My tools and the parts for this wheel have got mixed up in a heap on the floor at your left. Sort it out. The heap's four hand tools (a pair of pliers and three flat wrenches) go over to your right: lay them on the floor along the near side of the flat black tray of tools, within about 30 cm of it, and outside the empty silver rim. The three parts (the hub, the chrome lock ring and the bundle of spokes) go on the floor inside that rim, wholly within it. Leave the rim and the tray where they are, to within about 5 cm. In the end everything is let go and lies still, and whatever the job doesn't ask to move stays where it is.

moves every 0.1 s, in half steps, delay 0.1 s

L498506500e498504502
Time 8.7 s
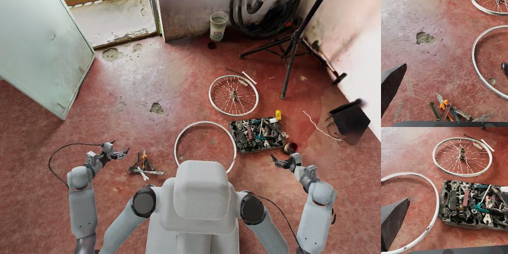C567 R628761323474558578595500531102e613733183 L406766335539559570588497453102e400732195

L490524505e497512508
L483550510496500500500e492524517
L477578514492502501500e487536528
L478600516490504503500e484544536
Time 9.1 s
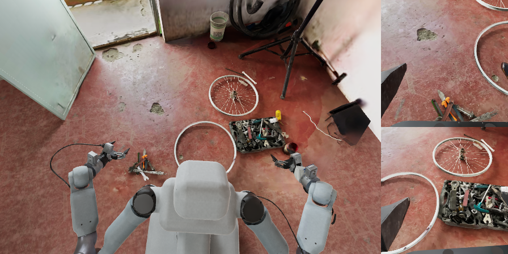C567 R628761323474558578595500531102e613733183 L403774336539561569588497453102e400735197

L480624518488506503500e484550542
L490642515485510506500e483552550
L497656512481512508500e482552556
L505664508479516510500e481550562
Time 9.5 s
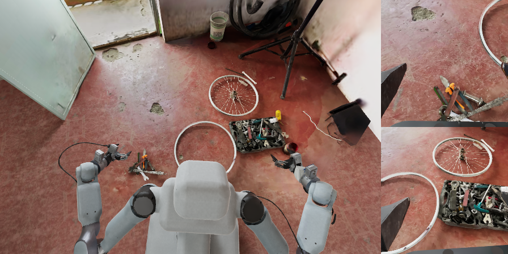C567 R628761323474558578595500531102e613733183 L399804339539572558585497447102e396746208

L508668501477522514500e481546566
L507664491476524517500e481542568
L506654485474526519500e481534568
L502640478474526519500e483528566
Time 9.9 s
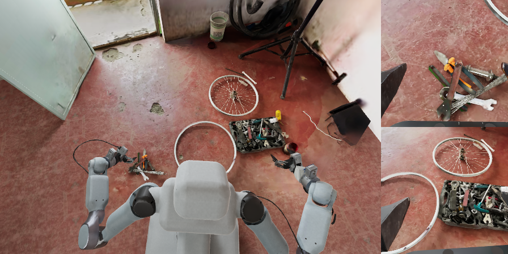C567 R628761323474558578595500531102e613733183 L399833337537583541576497436102e392753219

L495622476476526521500e486522560
L487602473480524520500e489516551
L485578475484520516500e490510541
L486556481487514511500e493506531
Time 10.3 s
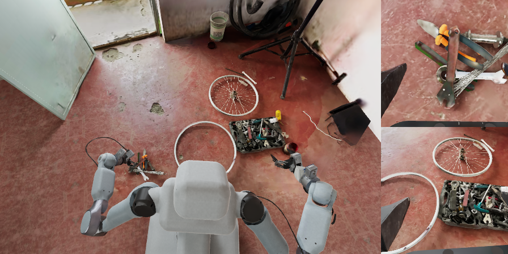C567 R628761323474558578595500531102e613733183 L397858331529594519563497422102e390757230

L491532489493508509500e496504521
L496512496496504504500e497502508
hold
L498498502
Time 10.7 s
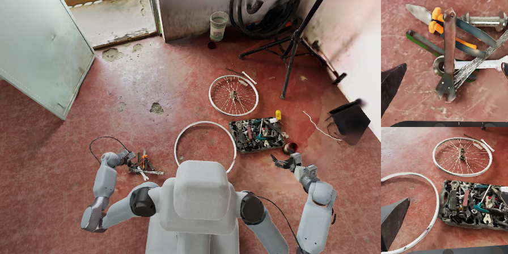C567 R628761323474558578595500531102e613733183 L395862329526596515560496420102e389758233

L498500500
hold
L500512500496502496464
L500524502491502493464
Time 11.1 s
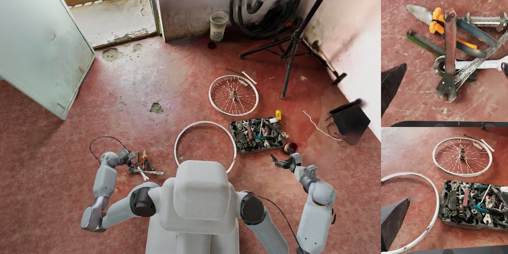C567 R628761323474558578595500531102e613733183 L396862329526595514559495420097e389758234

L498530504491502493473
L498530504491502493492
L500530502489504493500
L498530504489504493500
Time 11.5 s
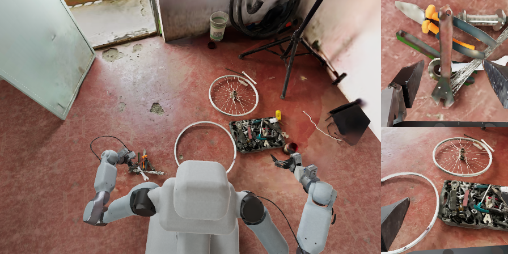C567 R628761323474558578595500531102e613733183 L396868330532595507557487419066e389761241

L496518502496502496500
L496518500496500498474
L502526500494500497474
L502530502493502495482
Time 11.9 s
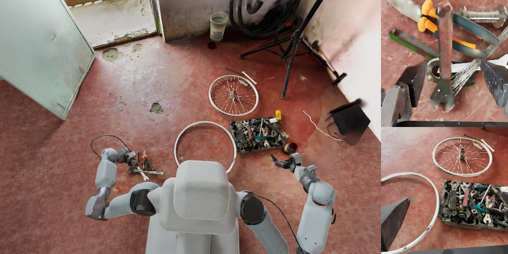C567 R628761323474558578595500531102e613733183 L396872330534594502555482419052e389763247

L500530502493502495500
L498526502493502495500e500504536
L500524502493500495500e498500534
L496518500
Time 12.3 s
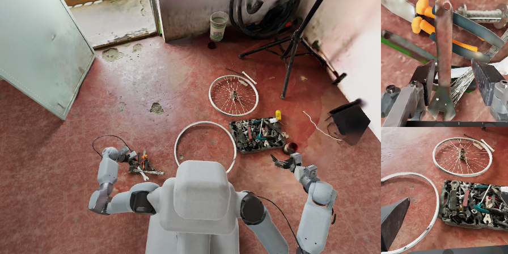C567 R628761323474558578595500531102e613733183 L397877330538592497553476419041e390765253

L498516500
L500516500
L500518500
L500516502
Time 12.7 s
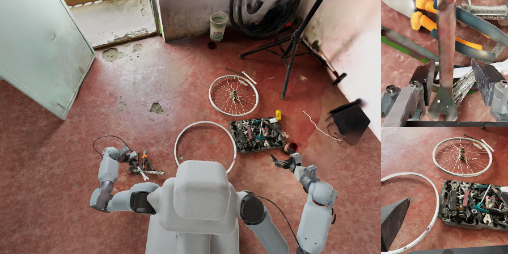C567 R628761323474558578595500531102e613733183 L396881330539592496553475419041e391766256

L500514502e498498514
L500512502e498496514
L496510498498502500500
L498510500
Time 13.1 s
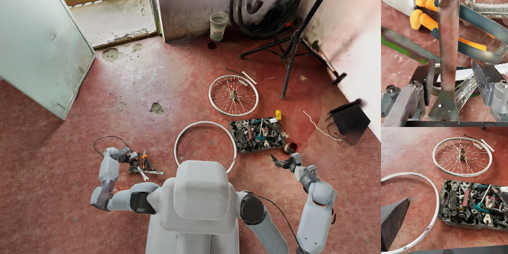C567 R628761323474558578595500531102e613733183 L397883330539592496553474419041e391766258

L500510502
L502508500
L500506500
L500508502
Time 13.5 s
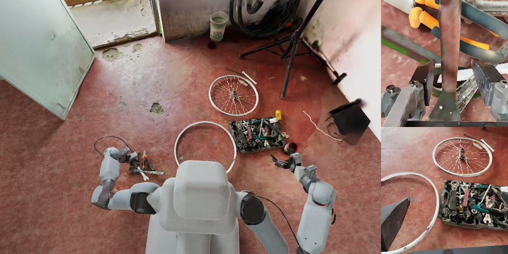C567 R628761323474558578595500531102e613733183 L396885330539592495552474419041e392767259

L500510502
L500510502
L500510500
L500510500e497496508
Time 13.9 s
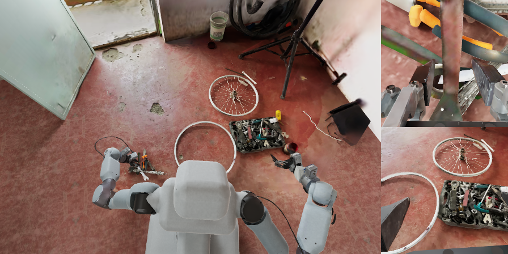C567 R628761323474558578595500531102e613733183 L396887330539592495553474419041e392768260

L500510500e497496508
L496506500
hold
hold
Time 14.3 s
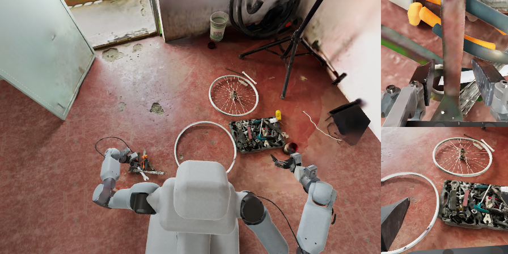C567 R628761323474558578595500531102e613733183 L396888330539592495553474419041e392767261

hold
hold
L500500500500500500460
L500500500500500500460
L500500500500500500471
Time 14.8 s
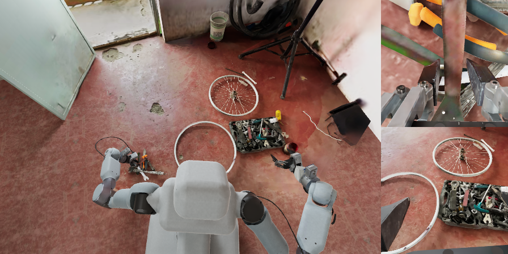C567 R628761323474558578595500531102e613733183 L396888330539592495553474419021e392767261

L500500500500500500480
L500500500500500500480
L500500500500500500480
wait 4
L502470500
L502438500
L515408504502508500490
